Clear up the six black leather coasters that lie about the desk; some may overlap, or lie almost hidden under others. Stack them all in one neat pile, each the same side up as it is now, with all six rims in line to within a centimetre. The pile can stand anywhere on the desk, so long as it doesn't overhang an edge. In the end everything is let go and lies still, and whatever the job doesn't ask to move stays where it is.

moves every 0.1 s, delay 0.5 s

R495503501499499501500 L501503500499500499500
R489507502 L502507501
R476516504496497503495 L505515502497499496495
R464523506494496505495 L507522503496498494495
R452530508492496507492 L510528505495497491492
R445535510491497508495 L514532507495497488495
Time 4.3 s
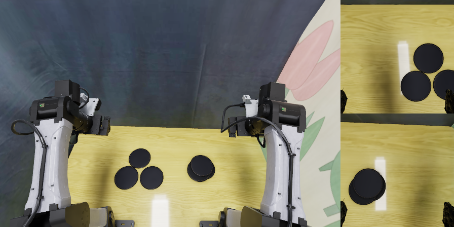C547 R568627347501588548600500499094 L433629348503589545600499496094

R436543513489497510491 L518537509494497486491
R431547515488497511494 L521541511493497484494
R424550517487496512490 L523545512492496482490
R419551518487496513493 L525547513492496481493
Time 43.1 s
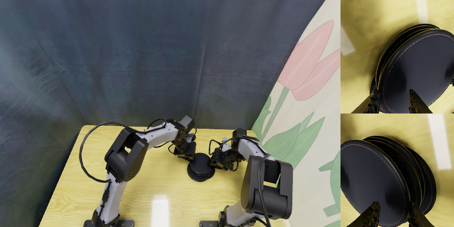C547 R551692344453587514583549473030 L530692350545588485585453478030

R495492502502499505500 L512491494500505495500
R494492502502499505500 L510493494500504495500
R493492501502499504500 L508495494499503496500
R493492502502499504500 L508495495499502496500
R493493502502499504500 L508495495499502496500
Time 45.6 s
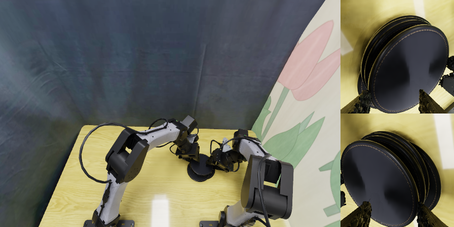C547 R550690343448584515580554474054 L533689347548586482582449475055

R528483488498500495500 L465483509501497507500
R536486483496501494500 L453483511501496509500
R532497480492505494500 L452489510499492511500
R523505479488508494500 L456492510497488512500
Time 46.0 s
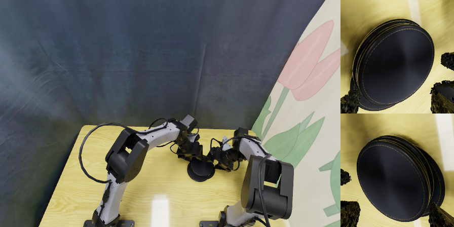C547 R550688345448584516580554475066 L535687348551584482580446474066

R517512479482518496506 L462498508492479515506
R518515480478529497506 L464503506487471518506
R521519479472542498509 L463507508482460521509
R522523476467551500507 L461510510478453524506
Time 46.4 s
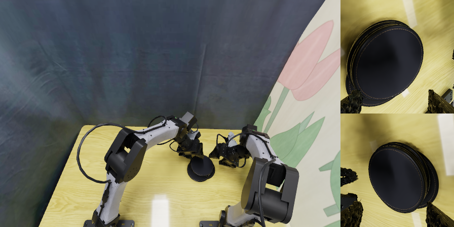C547 R556681345447582521579557475063 L533684349553583481578444473064

R524527475463558500510 L458513512475447526510
R526529477461562500507 L455517515473443528507
R528529478461563499509 L453521515472442530510
R529530478461563498506 L452525514471442531506
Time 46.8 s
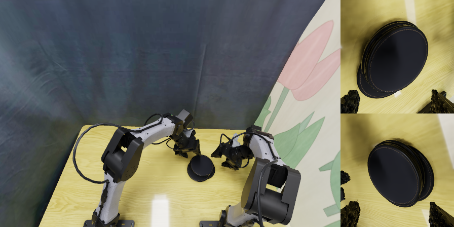C547 R557680344447582521569556455071 L531683350553583481583445491072

R528529478463558496508 L453528511472447530507
R528528478465553496505 L453530509473451530505
R526525479471543494500 L455528507478459527505
R525524479475534493500 L457524506482467525500
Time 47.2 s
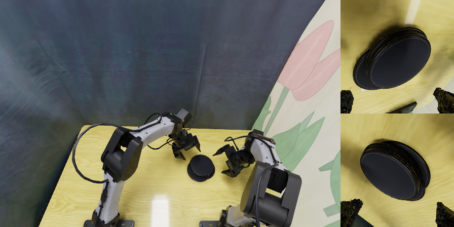C547 R558683340449583522528540413084 L529682352552584482582458539084

R520530481480522491500 L461529502487476523500
R516536483485515490500 L465535500491483521500
R513541484487509490500 L468541498493487520500
R512543485488506489500 L469544498495490519500
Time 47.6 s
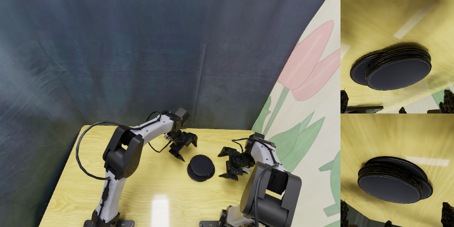C547 R560686339452585522481514403091 L526685355549585481562481576092

R512539487489504489500 L469543498496491518500
R513537487489504489500 L470540498497492518500
R514534485489504489500 L471535498498493518500
R514532484489503489500 L470532499498493517500
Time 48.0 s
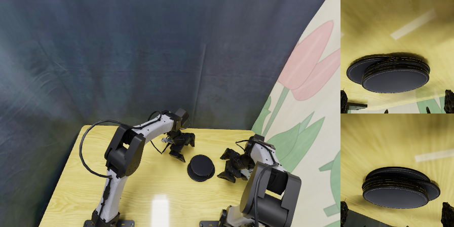C547 R560690338454586523465506406091 L526688355548585480552490585093

R514529483489503489500 L468531499498493518500
R515527482489503489500 L466532498497493518500
R515526481489503490500 L466530498497493518500
R516526480488503490500 L466529498497493518500
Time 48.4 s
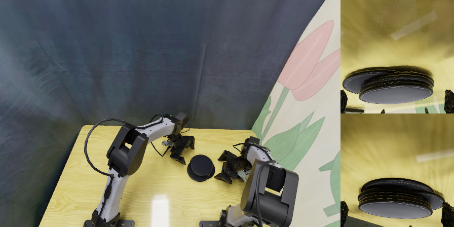C547 R558694340454586523464506407091 L527693354548585480551492585093

R516525480488503490500 L465527498497493518500
R515525480488503490500 L465527498497493518500
R515521482489503490500 L465527498497493518500
R515515487492502490500 L465527498497493518500
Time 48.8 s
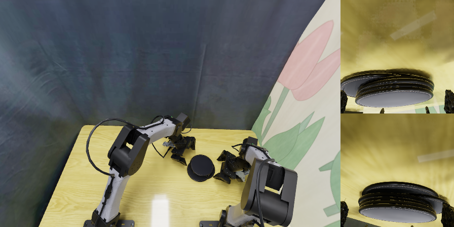C547 R558695340455586524464507407091 L528694354548585480551491585093

R514509492495501491500 L468523499497494517500
R511507494496500493500 L473517501499495514500
R508505495497500495500 L479510502500497511500
R505503497498500497500 L484505503501498508500
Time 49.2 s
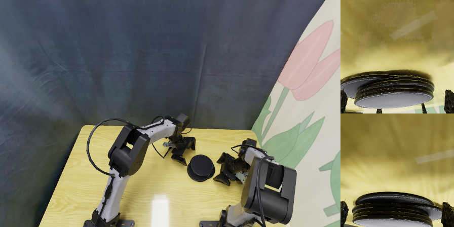C547 R558699337456588519463502407091 L527695354548586480551492586093

R503501498 L490502503501499505500
R502500499 L495500502
R502500499 L497499501
R502500499 L497500501
